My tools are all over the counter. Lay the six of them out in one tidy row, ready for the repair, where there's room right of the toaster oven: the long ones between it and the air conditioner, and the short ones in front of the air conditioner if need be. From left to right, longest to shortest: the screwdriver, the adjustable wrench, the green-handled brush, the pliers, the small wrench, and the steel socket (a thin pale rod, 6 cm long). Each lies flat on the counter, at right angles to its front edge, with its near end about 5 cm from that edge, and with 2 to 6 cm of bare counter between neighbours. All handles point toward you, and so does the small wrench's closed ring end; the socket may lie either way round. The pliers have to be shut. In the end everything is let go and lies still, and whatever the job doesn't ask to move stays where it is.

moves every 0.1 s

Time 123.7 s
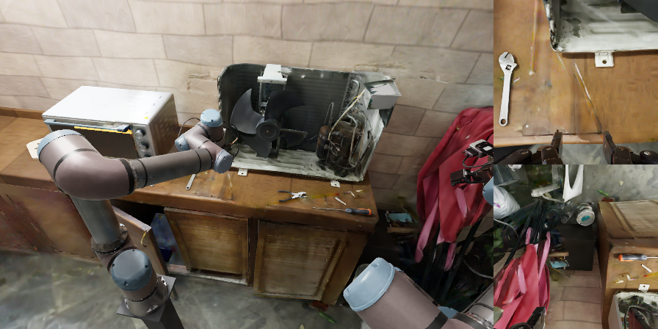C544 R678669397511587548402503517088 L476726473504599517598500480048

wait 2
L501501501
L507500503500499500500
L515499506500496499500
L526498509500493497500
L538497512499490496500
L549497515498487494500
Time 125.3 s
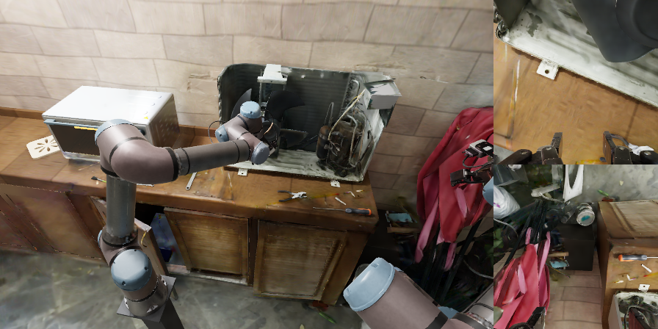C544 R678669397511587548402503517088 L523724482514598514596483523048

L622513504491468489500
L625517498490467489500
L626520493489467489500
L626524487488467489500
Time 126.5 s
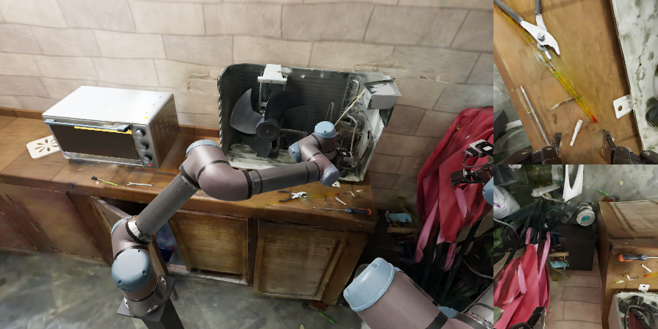C544 R678669397511587548402503517088 L606741466529596502543485589048

L577536456487476496500
L568534457488478497500
L559532459489481497500
L550529463490483498500
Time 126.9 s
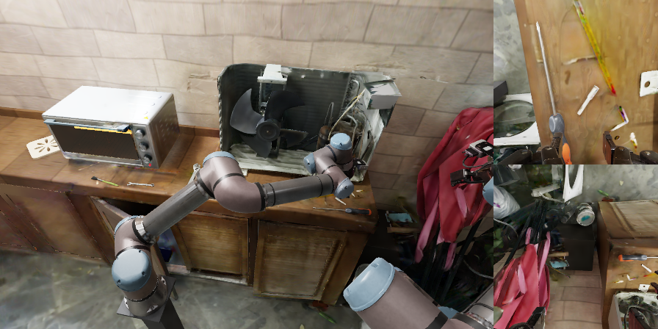C544 R678669397511587548402503517088 L623749455532595498525493596048

L541526468491486498500
L532521474493489499500
L523516480495492499500
L514511487497495500500
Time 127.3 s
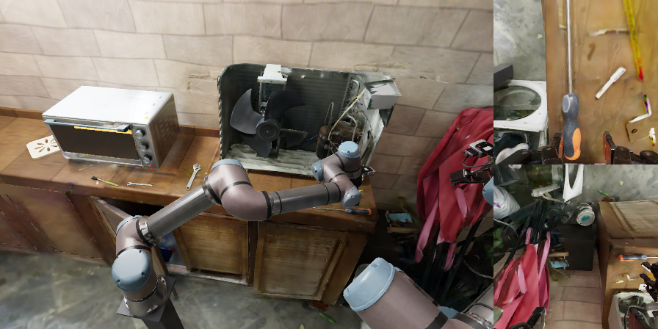C544 R678669397511587548402503517088 L630753449534594496516498599048

L508508492498497500500
L504506495
L502505497
L501504498
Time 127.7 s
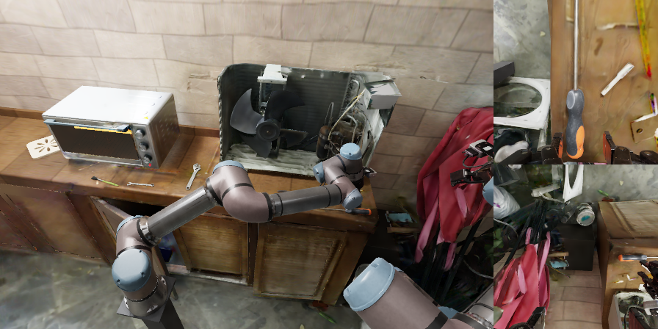C544 R678669397511587548402503517088 L632755447534594496514500599048

L501503498
L501503499
L501502499
hold
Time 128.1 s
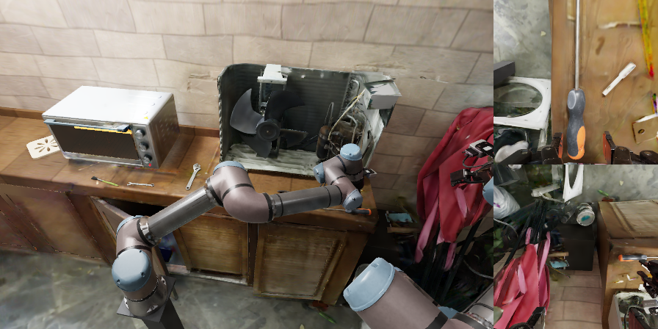C544 R678669397511587548402503517088 L632755447534594495514500599048

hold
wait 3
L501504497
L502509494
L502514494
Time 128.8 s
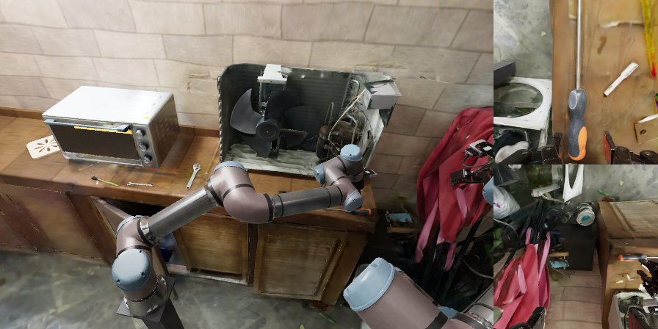C544 R678669397511587548402503517088 L632756446534594495514500599048

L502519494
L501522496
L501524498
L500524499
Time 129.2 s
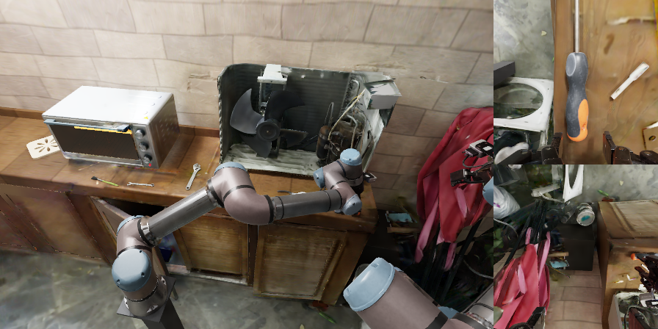C544 R678669397511587548402503517088 L633761445534594495514500599048

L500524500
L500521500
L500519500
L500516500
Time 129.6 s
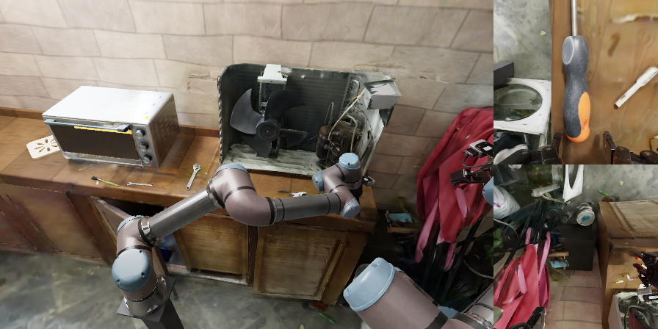C544 R678669397511587548402503517088 L633765445534594495514500599048

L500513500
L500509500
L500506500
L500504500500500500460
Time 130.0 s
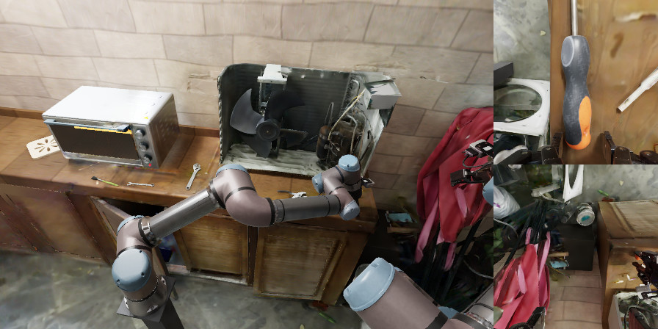C544 R678669397511587548402503517088 L633768445534594495514500599048

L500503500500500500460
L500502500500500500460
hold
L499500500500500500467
